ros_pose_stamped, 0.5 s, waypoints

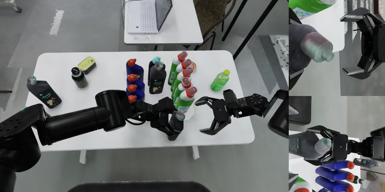R 389 -225 214, 0 84 -55, 100 1 1, 104. L 389 -168 155, -8 -84 -54, -100 9 0, 76. Camera 146 -7 851, 47 -3 -88, -2 -100 2
right_pose: {position: {x: 0.3886, y: -0.2247, z: 0.2142}, orientation: {x: -0.618, y: -0.626, z: -0.338, w: 0.336}}
right_gripper: {position: 0.1037}
left_pose: {position: {x: 0.3888, y: -0.1683, z: 0.1553}, orientation: {x: 0.591, y: -0.648, z: 0.322, w: 0.356}}
left_gripper: {position: 0.0765}

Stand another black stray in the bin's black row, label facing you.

right_pose: {position: {x: 0.3885, y: -0.2244, z: 0.2144}, orientation: {x: -0.618, y: -0.626, z: -0.338, w: 0.336}}
right_gripper: {position: 0.1035}
left_pose: {position: {x: 0.3874, y: -0.1671, z: 0.1919}, orientation: {x: 0.593, y: -0.648, z: 0.320, w: 0.355}}
left_gripper: {position: 0.0351}
